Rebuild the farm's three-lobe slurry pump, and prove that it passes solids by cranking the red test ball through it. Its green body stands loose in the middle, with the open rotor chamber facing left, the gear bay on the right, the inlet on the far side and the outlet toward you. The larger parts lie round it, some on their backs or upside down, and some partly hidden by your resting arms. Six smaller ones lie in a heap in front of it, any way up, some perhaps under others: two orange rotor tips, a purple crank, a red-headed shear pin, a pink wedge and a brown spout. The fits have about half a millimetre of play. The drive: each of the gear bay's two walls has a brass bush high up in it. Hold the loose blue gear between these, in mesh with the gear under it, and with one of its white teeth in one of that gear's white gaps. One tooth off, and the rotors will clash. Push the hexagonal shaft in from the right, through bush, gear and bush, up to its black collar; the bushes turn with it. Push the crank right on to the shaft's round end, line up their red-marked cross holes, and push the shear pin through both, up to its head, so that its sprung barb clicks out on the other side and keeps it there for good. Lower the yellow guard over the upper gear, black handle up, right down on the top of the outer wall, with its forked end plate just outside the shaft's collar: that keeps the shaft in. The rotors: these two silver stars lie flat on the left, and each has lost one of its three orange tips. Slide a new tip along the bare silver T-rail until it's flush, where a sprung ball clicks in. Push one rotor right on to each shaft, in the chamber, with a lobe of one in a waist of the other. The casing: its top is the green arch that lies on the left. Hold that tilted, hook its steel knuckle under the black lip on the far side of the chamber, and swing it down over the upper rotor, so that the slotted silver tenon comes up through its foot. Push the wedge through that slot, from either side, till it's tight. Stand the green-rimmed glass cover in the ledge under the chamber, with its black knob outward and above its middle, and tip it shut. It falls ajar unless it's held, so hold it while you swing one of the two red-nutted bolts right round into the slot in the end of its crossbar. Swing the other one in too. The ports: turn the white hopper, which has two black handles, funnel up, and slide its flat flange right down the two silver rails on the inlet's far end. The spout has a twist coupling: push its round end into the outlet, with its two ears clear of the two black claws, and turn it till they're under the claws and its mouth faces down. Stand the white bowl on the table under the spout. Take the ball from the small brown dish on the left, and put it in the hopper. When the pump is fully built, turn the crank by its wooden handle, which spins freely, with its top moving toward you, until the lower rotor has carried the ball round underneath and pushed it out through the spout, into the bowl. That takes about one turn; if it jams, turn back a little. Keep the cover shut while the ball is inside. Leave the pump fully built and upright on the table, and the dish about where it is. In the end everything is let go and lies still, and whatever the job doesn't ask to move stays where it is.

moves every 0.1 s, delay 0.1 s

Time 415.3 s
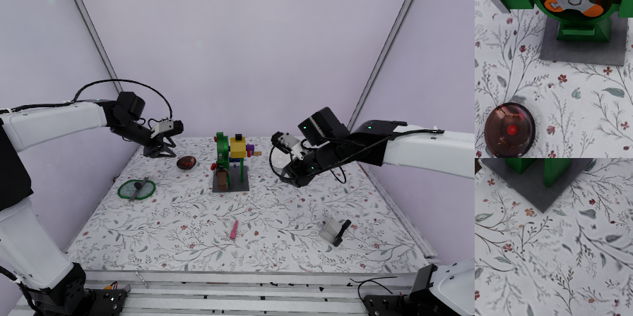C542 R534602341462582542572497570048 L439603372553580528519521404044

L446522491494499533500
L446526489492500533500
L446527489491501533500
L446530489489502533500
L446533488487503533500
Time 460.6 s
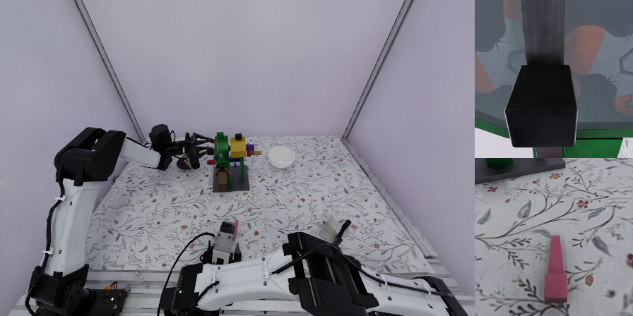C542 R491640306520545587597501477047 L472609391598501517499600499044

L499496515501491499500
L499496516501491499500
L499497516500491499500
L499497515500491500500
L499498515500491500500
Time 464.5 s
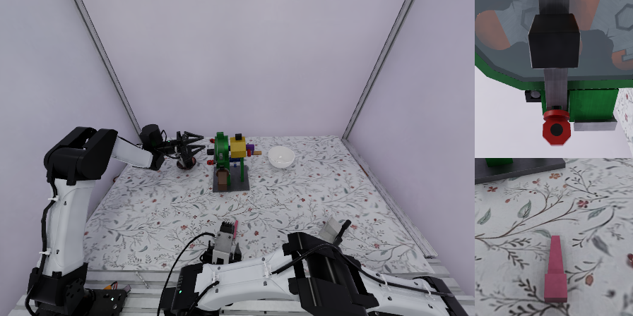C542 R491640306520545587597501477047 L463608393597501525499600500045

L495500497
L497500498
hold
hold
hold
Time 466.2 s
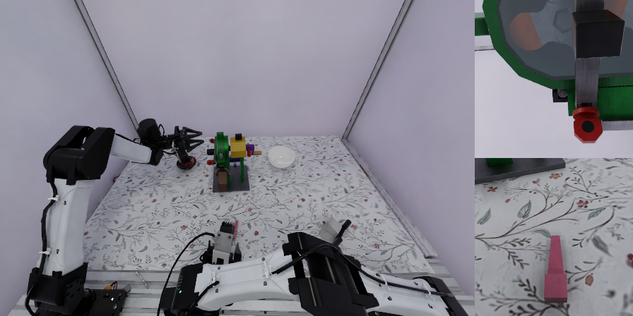C542 R491640306520545587597501477047 L463603394598498517501600505039

L499520506494500501500
L499514504496500501500
L499505501
L500498500
L501496500
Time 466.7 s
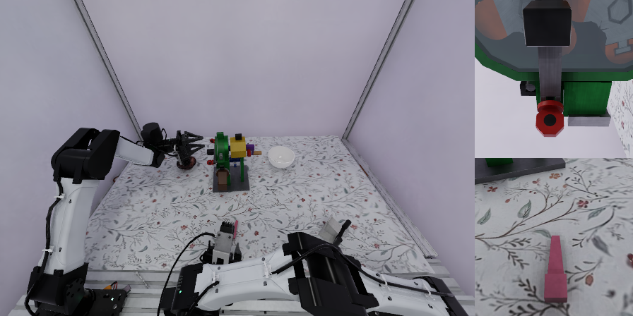C542 R491640306520545587597501477047 L462609396598501518500600498039

L501496500
L501497500
L501498499
L500498499
L500498499
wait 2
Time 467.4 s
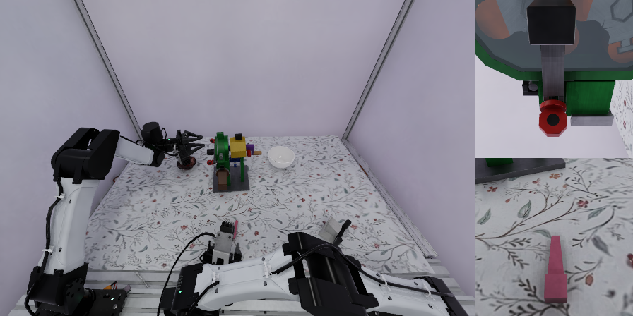C542 R491640306520545587597501477047 L462609396598501517500600499039

hold
L508498499
L514498499
L517498500
L518498501
L519498502
L516500504
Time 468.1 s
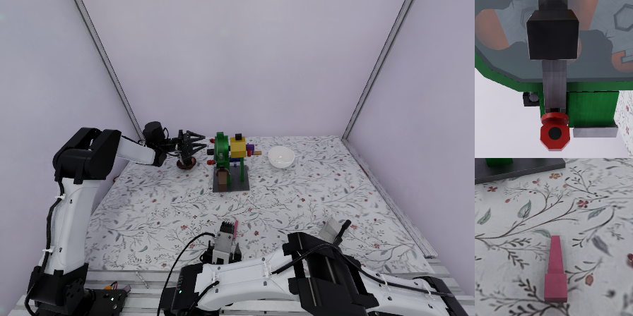C542 R491640306520545587597501477047 L465608395599500515500600500039

L512502505499497500500
L511503506499497500500
L512504506498497500500
L513504506498497500500
L511505505498497500500
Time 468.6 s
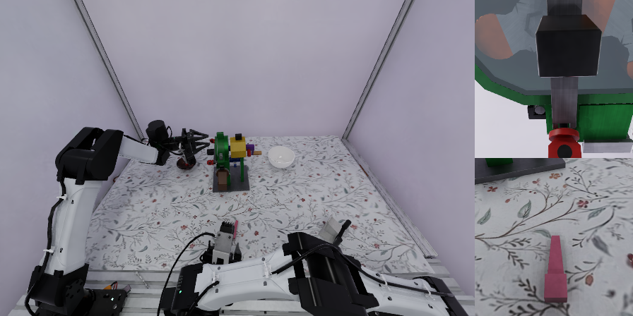C542 R491640306520545587597501477047 L469607395599500515500600501039

L509507504498497500500
L506508505498497500500
L504508505498497500500
L504508504498498500500
L505508504
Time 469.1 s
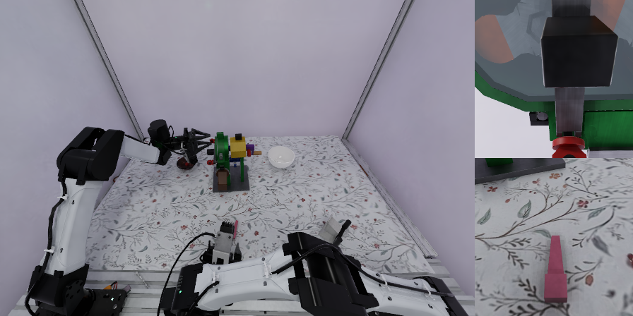C542 R491640306520545587597501477047 L470607396599500516500600501039

L504507503
L504505502
L502502501
hold
hold
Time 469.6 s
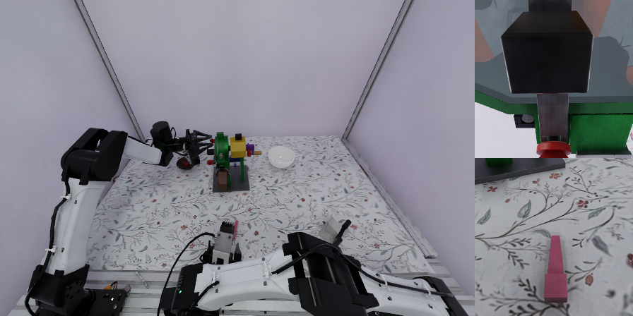C542 R491640306520545587597501477047 L471609396598500518500600500039

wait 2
L499500500499500500495
L499500500499500500495
L500500499499500500494
L500500499500500500494
L500500499500500500494
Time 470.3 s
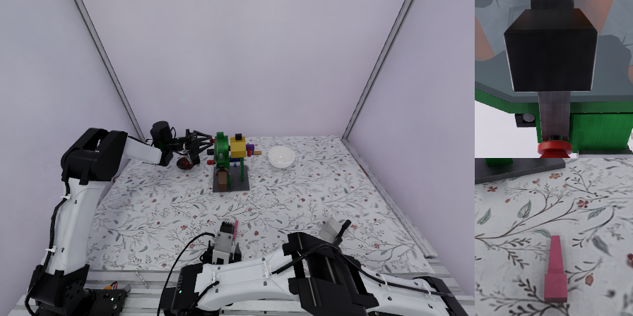C542 R491640306520545587597501477047 L471608396598500518500600500032

L499500499500500500494
L500500499500500500494
L500500499500500500494
L500500499500500500494
L499500499500500500494
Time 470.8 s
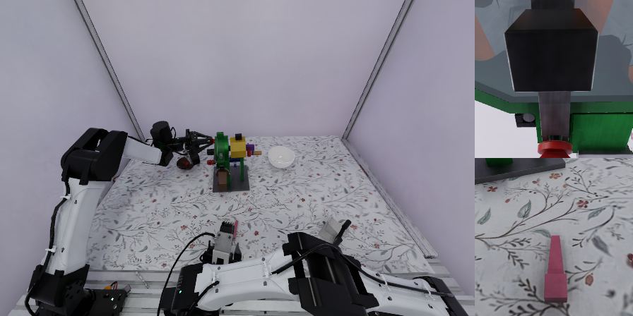C542 R491640306520545587597501477047 L471608396598500518500600500021

L500500499500500500494
L500500499500500500494
L500500499500500500495
L499500499500500500495
L500500499500500500507
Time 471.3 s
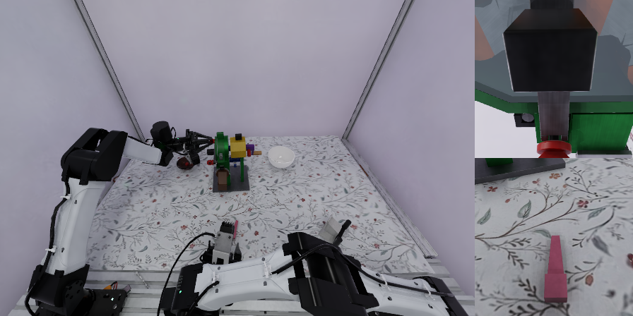C542 R491640306520545587597501477047 L471609396598501518500600499020

hold
hold
hold
L499500496
L498500492
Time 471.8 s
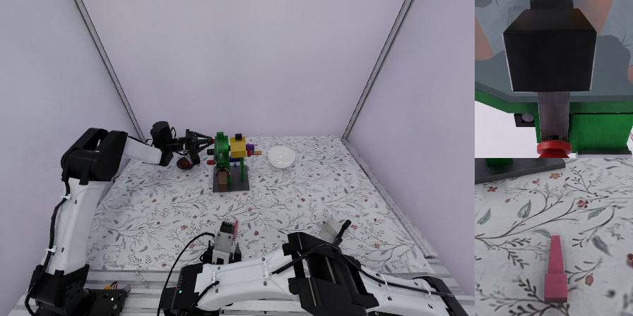C542 R491640306520545587597501477047 L471609396598500518500600499020

L498500492
L499500490
L500500487500503501500
L501500486500504501500
L502500483500505501500
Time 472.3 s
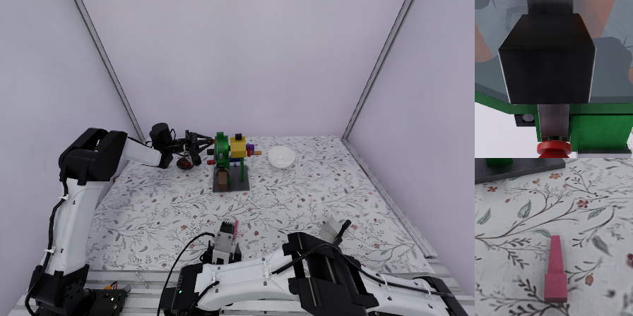C542 R491640306520545587597501477047 L471609396597500523500600500020

L503500481500506501500
L503500480500507501500
L503500480500508501500
L503500481499510501500
L503500481500510501500
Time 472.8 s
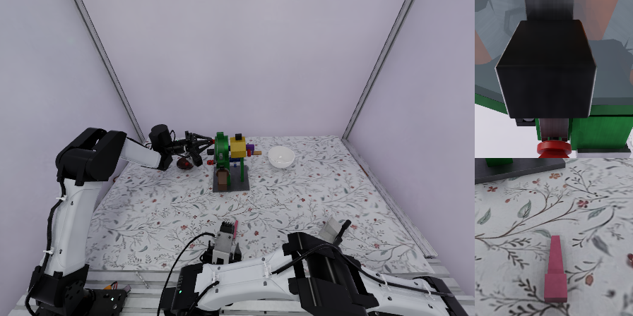C542 R491640306520545587597501477047 L471609396596500527500600500020

L503500481499511501500
L503500481499511501500
L503500482499510501500
L503500482499510501500
L503500482500510501500
L503500485500510501500
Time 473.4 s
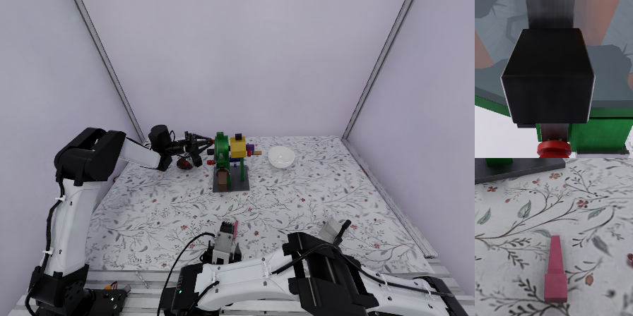C542 R491640306520545587597501477047 L471609395596500527500600500020

L503500485500510501500
L503500486500510501500
L504500486500510501500
L504500486500509501500
L504500486500509501500
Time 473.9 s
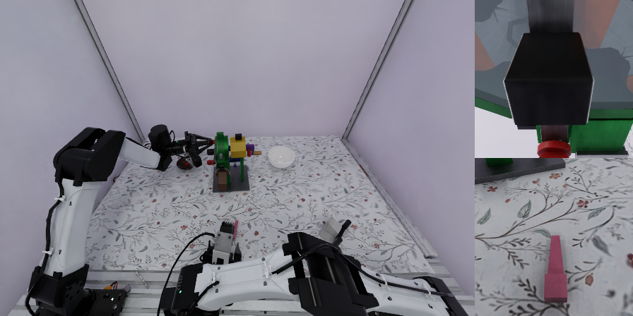C542 R491640306520545587597501477047 L471609394596500526500600500020

L503500487500509500500
L502500487500509500500
L502500488500508500500
L503500487500509500500
L503500487500509500500
L503500487500508500500
L503500487500508500500
L503500488500508500500
L503500488500508500500
L503500488500508500500
L503500488500508500500
L502500489500508500500
L502500489500508500500
L502500489500508500500
L503500489500508500500
L503500489500508500500
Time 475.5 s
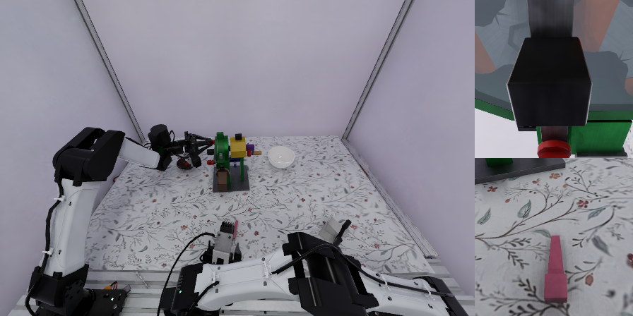C542 R491640306520545587597501477047 L471609394597500525500600500020

L503500489500507500500
L503500489500507500500
L503500489500507500500
L502500490500507500500
L502500490500507500500
L502500490500507500500
L502500493500505500526
L501500495500503500526
L499498506501497500518
L497493519503490499500
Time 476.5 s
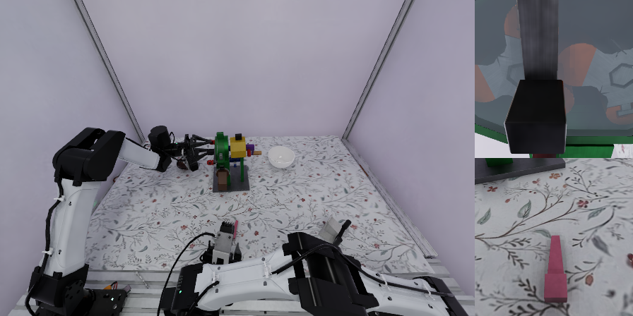C542 R491640306520545587597501477047 L471611388599502514499600497045

L497491522503488499500
L498490522504488499500
L498491522504488499500
L497491522504488499500
L497490522504488499500
L497490522504488499500
L498491521504489499500
L498491520504489499500
L498491518504491499500
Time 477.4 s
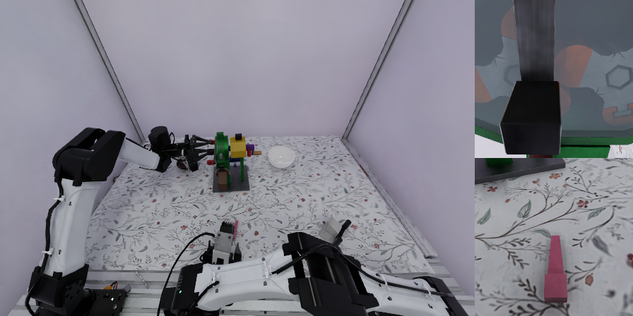C542 R491640306520545587597501477047 L471610390599502517499600497045

L498492515503492499500
L498494510502494499500
L499497506501497499500
L500498502
hold
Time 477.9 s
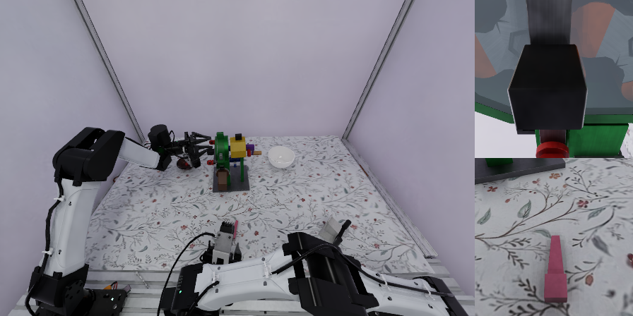C542 R491640306520545587597501477047 L471608393597500524500600500045

hold
hold
L500502499
L500502499
L500502499
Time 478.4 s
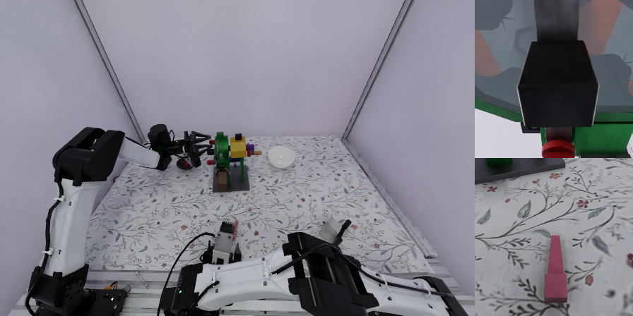C542 R491640306520545587597501477047 L471608394597500524500600500045

L500502499
L501502499
L500502499
L493503497
L486503496
L483503494
L483504494
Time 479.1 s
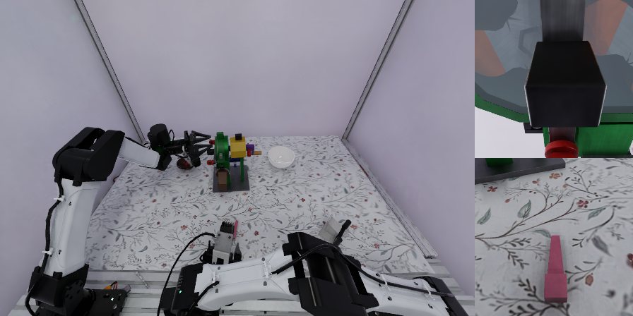C542 R491640306520545587597501477047 L470608393597499524500600500045

L482503494
L485501493
L486500492
L485498493
L485496493
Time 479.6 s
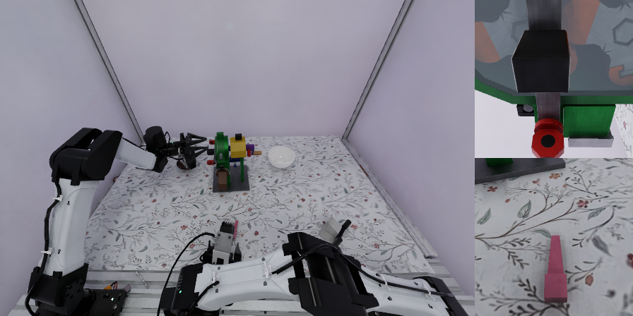C542 R491640306520545587597501477047 L466610393597500524500600499045

L484495493
L487494493
L490493494
L493493494
L494493494
